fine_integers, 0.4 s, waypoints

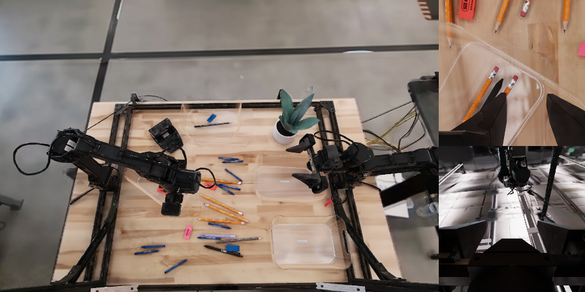R -13 -205 273, -7 96 29, -99 -9 6, 80. L -66 159 125, -3 -12 -99, -100 8 3, 29. Camera -307 7 1033, 42 1 -91, -1 -100 -2
-1269,-20509,27299,-10137,10033,14444,7980,-6600,15883,12523,20638,-22234,979,2852

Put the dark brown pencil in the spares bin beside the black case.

-1262,-20505,27275,-10142,10034,14432,7980,-13919,2082,10431,20968,-20932,2568,2853
